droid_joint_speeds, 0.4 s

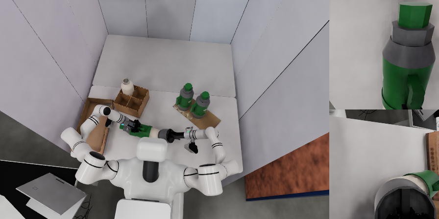R joints 18 103 -102 -71 -95 -67 8, 314 -73 102, 12 75 -66, 14 64 75, 13. L joints -31 -86 114 75 -88 -68 -96, 337 129 126, 5 -55 -83, 97 -16 16, 16. Camera -128 -49 1354, 46 2 -89, 9 -100 2

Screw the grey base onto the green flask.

[0.10, 0.13, 0.00, -0.19, -0.24, 0.01, 0.35, 1.00, 0.00, 0.00, -0.01, -0.01, -0.01, 0.00, 0.01, 1.00]
